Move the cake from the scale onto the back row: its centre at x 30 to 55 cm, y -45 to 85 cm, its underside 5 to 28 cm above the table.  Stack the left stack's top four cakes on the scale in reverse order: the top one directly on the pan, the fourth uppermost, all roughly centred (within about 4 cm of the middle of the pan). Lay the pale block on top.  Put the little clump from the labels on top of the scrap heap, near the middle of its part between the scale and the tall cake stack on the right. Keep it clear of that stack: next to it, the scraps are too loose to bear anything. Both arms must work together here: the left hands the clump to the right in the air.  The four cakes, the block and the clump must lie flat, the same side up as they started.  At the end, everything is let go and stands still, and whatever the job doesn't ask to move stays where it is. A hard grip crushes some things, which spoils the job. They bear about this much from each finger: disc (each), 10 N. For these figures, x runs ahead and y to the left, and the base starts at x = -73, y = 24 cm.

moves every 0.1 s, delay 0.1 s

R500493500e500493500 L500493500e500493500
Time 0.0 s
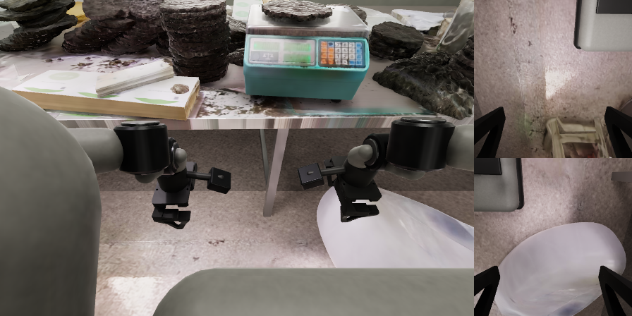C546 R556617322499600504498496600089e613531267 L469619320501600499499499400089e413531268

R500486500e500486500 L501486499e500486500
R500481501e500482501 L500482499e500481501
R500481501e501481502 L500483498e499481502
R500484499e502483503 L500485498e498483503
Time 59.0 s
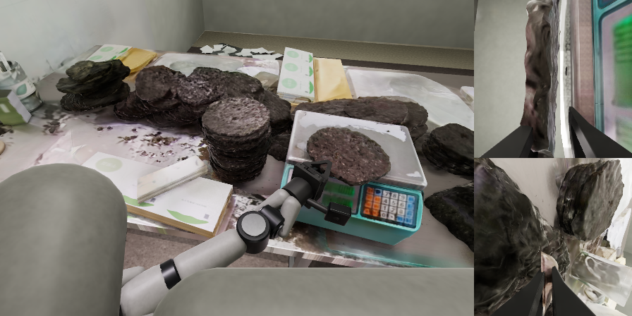C547 R677625343529567569526426561006e624538257 L557607345575500566501600500024e449601265

R499523497 L500462500
R499526496 L498462501
R501526498 L497465501
R501522498 L498469500
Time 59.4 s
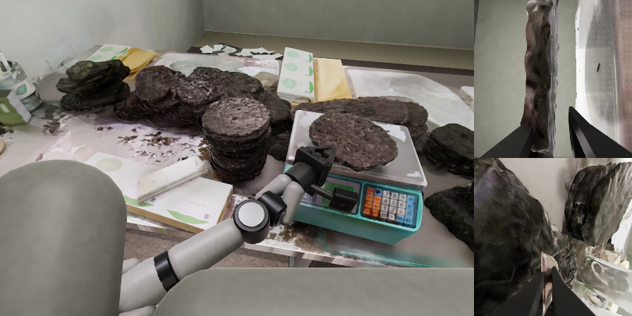C547 R677633344529566569526425561005e625545256 L556594346574499567500600501024e447599267

R499515497498501501514 L490473507500497500500
R501506499498501500509 L481476514499494500500e488487508
R503500500499501500505 L483481512500495500500e489487508
R503500500499501500514 L480485515501495500500
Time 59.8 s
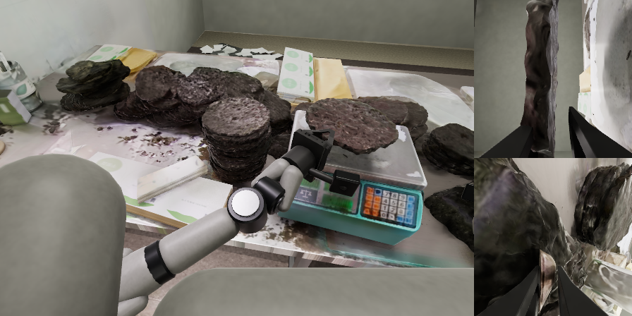C547 R676638343528566569526425561016e624551256 L552585348572499570501600500024e444596269

R502501499498501500514 L475491518500494500500
R502501500498501500509 L470492522499492500500
R499500493 L471493520499492500500
R497499486 L471492520499492500500e487486505
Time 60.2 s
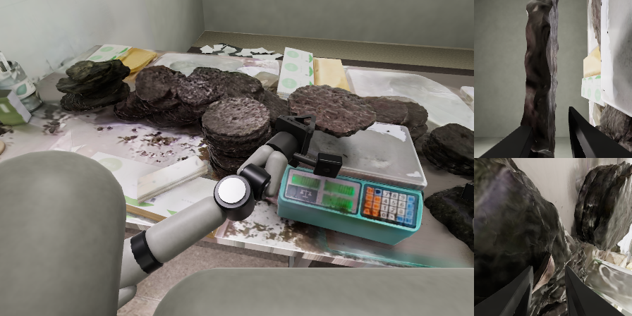C547 R676639344529567569526425561028e624551256 L542581356565499576500600501024e440593270

R495498483 L470492521500492500500e487485506
R498483487 L471490521501493500500
R498473489 L469489522501492499500
R501467492 L471490521501492499500
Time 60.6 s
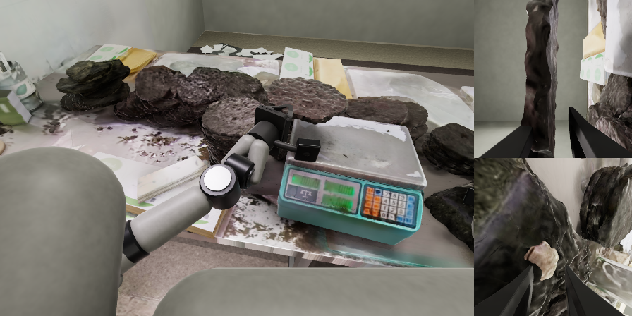C547 R673637338528568568528427562028e625544256 L530580365557501582499600499024e436589271

R503459497 L472490520501493499500
R502457498 L472490520501493499500e491486506
R500457498 L471491521501492499500e490484507
R502468499 L480493514501495500500
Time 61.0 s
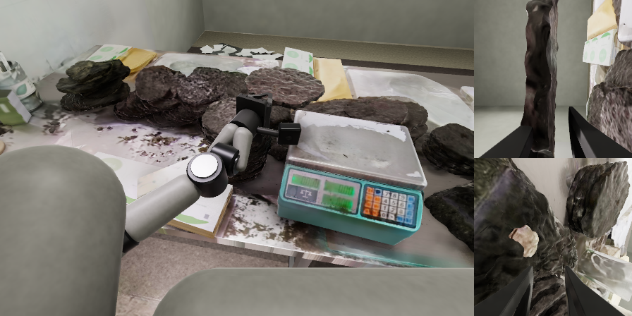C547 R673624336529568567527427562028e623530256 L520578373548500587501600500024e433587272

R500469500498498500500 L491495506
R498467499495497502500 L498497501
R498463497492497503500 L500497500
R502471499495498501500 L500497500
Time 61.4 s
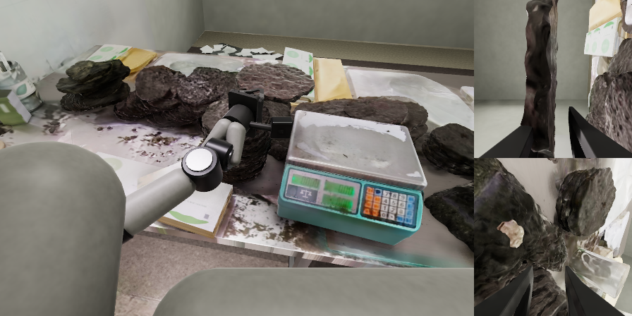C547 R672612336526571566526429566028e621520255 L516577375546500589500600500024e432584273

R500472499495498501500e494481491 L500497500
R497470498493497503500e493480490 L500497500e497492504
R496464501493496503500 L500497500e497491504
R501469503496498501500
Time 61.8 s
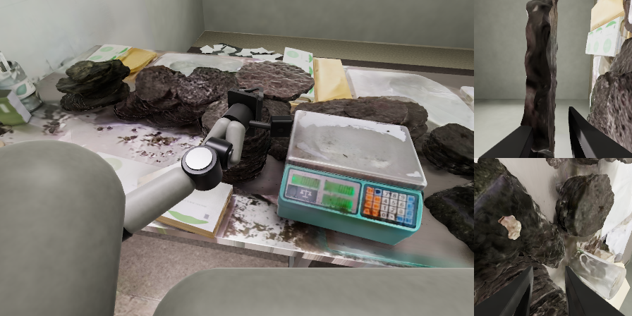C547 R671602336520577561525436572028e618512253 L516576376546499589501600501024e431584273

R504475499496499500500
R501481497495499501500
R500481498495499501500
R502480499497499501500
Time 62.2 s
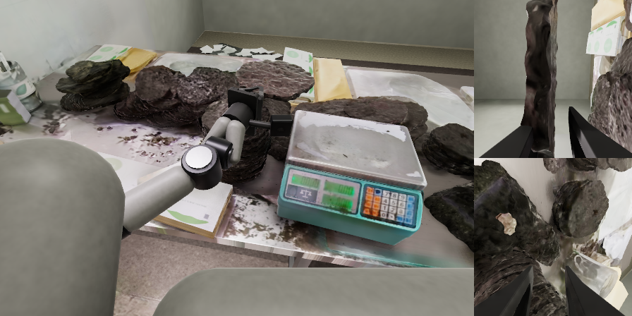C547 R671593337517580558523440577028e616508252 L516576376546499589501600501024e431583274

R502484499
R502488497497500501500 Le497492504
R501490498497500501500 Le497491504
R502490498 L500498501
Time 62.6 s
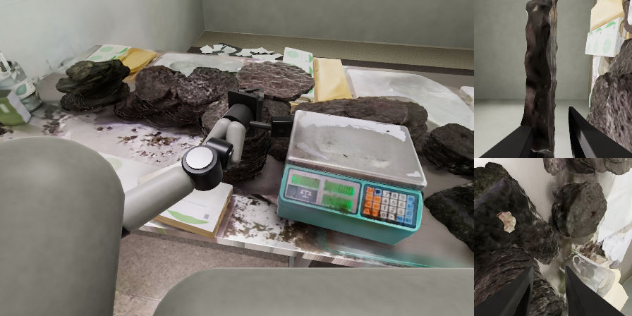C547 R670588337515582556522442579028e615505251 L516576375546499589501600500024e431582274

R502491498
R501492498498500500500
R500492498
R501492498498500501500
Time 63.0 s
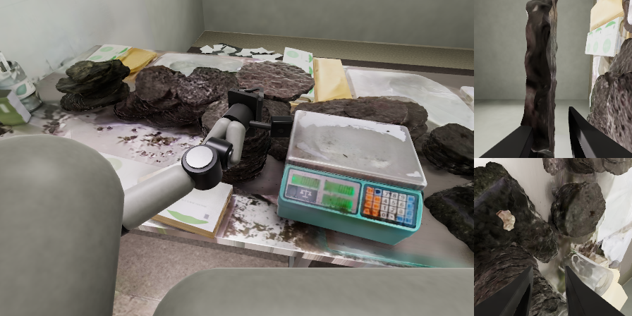C547 R670586337515582555522443579028e615505251 L516576375546499589501600501024e430581275

R502494498 Le498493503
R502496498 Le498493503
R501498498
R500498498
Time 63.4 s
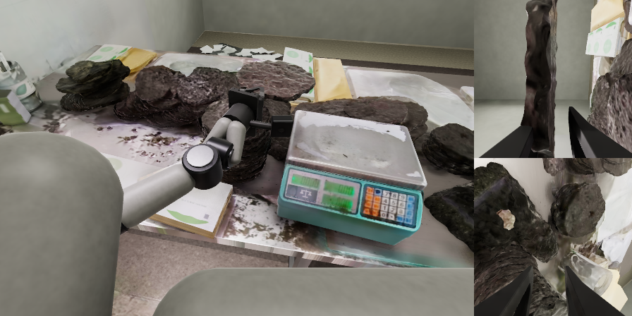C547 R671585337514583554522444580028e615504251 L516576375546499589501600501024e430580276

R501498498
R501498498
R501499499
R501498499
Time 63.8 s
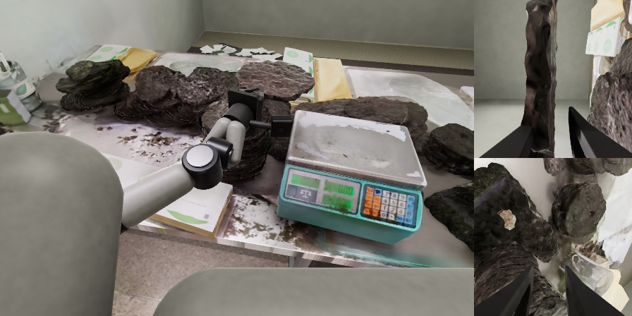C547 R671585337514583554522444580028e614504251 L516576376546499589501600501024e430580276

hold
R501498500
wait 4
B502505498
B503509497
B505514496
B506517496
B507517496
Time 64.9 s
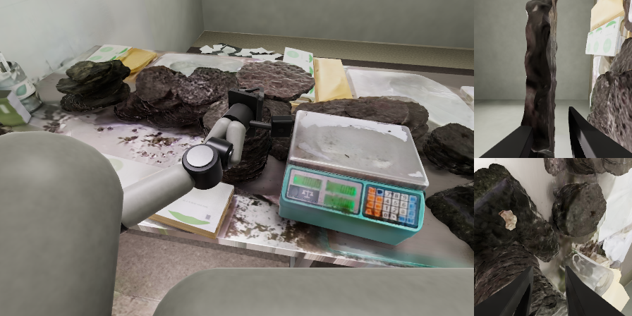C547 R671584337515583554522444580028e614504251 L516576376546499589501600501024e429580276

B507518496
B507518496
B507518496
B507518496
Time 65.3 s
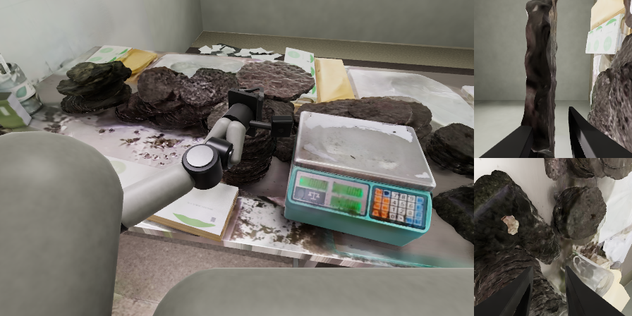C546 R666583335514583554522444580028e609502249 L510574373545499589501600501024e425578273

B507518496
B507517496
B507517496
B507517496
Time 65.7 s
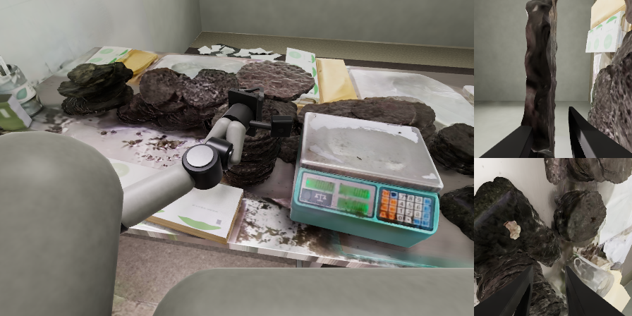C546 R669582338514583554522444580028e613502252 L513574376545499589501600501024e428577275

B507518496
B508518496
B508518496
B508518496
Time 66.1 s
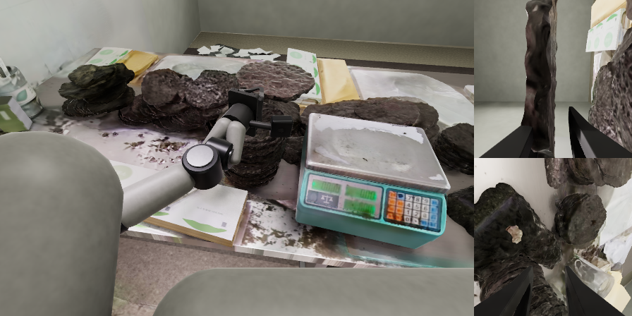C546 R669581336515583554523444580028e612501251 L514573376546499589501600501024e427577277

B507518496
B507518496
B507518496
B507518496
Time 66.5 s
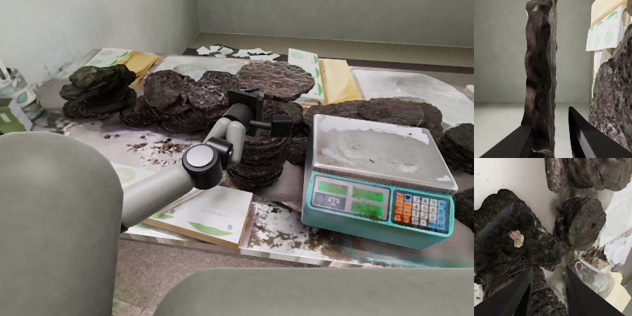C546 R670581340514583554521444580028e615500253 L514573376544499590501600501024e430576275

B507518496
B507517496
B507517496
B507517496
